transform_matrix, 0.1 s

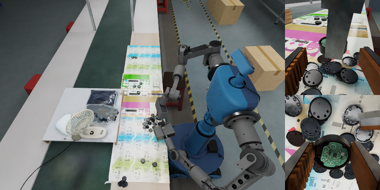R 397 -36 80, 12 2 -99, -21 98 -1, 29. L 391 -4 73, 29 -95 -12, -95 -30 0, 43. Camera 498 597 1124, 2 -63 -78, -100 -3 0
right matrix: -0.972 -0.206 0.117 0.397 -0.205 0.979 0.019 -0.036 -0.119 -0.005 -0.993 0.080; gripper: 0.029
left matrix: 0.040 -0.955 0.295 0.391 -0.115 -0.298 -0.948 -0.004 0.993 0.004 -0.122 0.073; gripper: 0.043

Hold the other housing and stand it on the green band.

right gripper: 0.024
left matrix: 0.041 -0.954 0.297 0.397 -0.110 -0.299 -0.948 -0.023 0.993 0.006 -0.117 0.069; gripper: 0.044
